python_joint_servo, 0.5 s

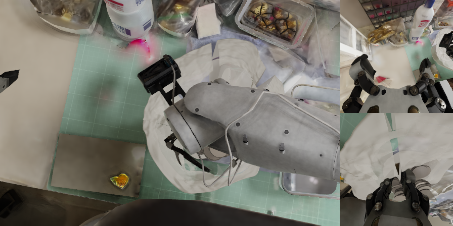R joints -10 -78 -22 -86 -4 36 55, 355 7 24, 13 6 -99, 70 -72 5, 18. L joints 109 -80 -123 -133 51 -29 -60, 360 351 233, 80 -20 -56, -25 -97 0, 120. Camera 184 22 1030, 17 3 -98, 19 -98 0
right.servo_j([-0.173, -1.362, -0.381, -1.494, -0.069, 0.632, 0.964])
right.gripper.move(0.018)
left.servo_j([1.899, -1.393, -2.141, -2.330, 0.892, -0.504, -1.052])
left.gripper.move(0.120)

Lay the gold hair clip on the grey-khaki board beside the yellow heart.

right.servo_j([-0.190, -1.371, -0.388, -1.472, -0.075, 0.624, 0.950])
right.gripper.move(0.017)
